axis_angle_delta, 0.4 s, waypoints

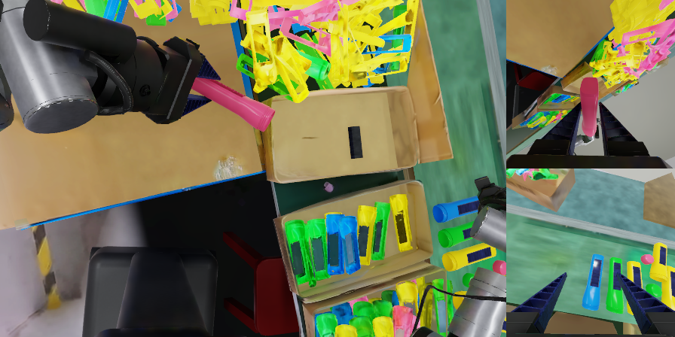R 286 -793 128, 23 -68 -69, -89 -44 13, 98. L 444 -53 263, 19 -65 -74, 86 -25 44, 36. Camera 297 27 853, 4 -26 -96, 7 -96 27

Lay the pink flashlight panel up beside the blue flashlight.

right position: 10.1 5.9 4.4; rotation: -0.57 0.28 0.77 42.9; gripper: 9.8
left position: 0.0 0.0 0.0; rotation: 0.36 0.93 -0.01 0.3; gripper: 1.9
